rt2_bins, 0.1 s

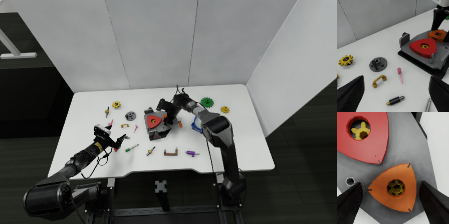R 405 -30 71, 11 33 -94, 95 -31 0, 72. L 278 226 160, 79 -42 -45, -52 -85 -12, 83. Camera -154 -43 970, 56 1 -83, -2 -100 -2

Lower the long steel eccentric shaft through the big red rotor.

0 121 127 136 137 118 117 69 140 140 129 133 129 139 88
